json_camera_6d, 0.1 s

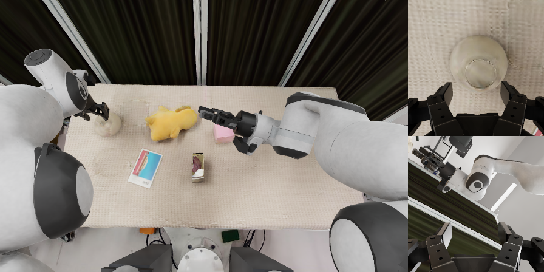R -2 -71 652, -95 -26 -16, 8 29 -95, 62. L -421 -72 855, 0 39 92, 100 -3 1, 62. Camera 871, 1 -36 -93
{"right": {"position": [-0.002, -0.071, 0.652], "rotation": [-0.293, 0.921, 0.258, 0.077, 0.292, -0.953], "gripper": 0.062}, "left": {"position": [-0.421, -0.072, 0.855], "rotation": [-0.033, -0.919, 0.392, 0.999, -0.030, 0.013], "gripper": 0.062}}

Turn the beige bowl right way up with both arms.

{"right": {"position": [-0.002, -0.071, 0.652], "rotation": [-0.293, 0.920, 0.260, 0.077, 0.293, -0.953], "gripper": 0.062}, "left": {"position": [-0.416, -0.084, 0.848], "rotation": [-0.069, -0.929, 0.364, 0.997, -0.058, 0.042], "gripper": 0.062}}
